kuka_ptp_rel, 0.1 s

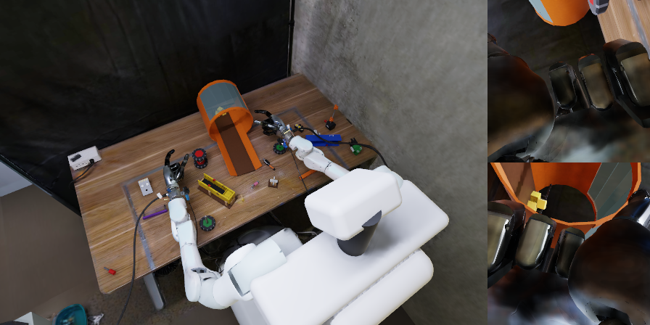R joints -47 -28 -17 -74 33 12 -4, 685 -210 167, 61 72 33, -79 49 38, 94, tips 23 -106 246, 22 -222 245, 32 -137 143, 51 -142 133, 63 -143 118. L joints 49 30 21 -75 -37 -16 -4, 659 196 175, 45 -87 18, 82 33 -46, 94, tips -54 115 236, -58 226 234, -17 148 143, 1 156 132, 19 160 122. Camera -127 333 1249, 48 -28 -83, -50 -86 0

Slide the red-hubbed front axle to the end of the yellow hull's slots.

L: PTP_REL {A1 -0.20, A2 2.16, A3 0.57, A4 -2.64, A5 2.26, A6 3.18, A7 1.48}
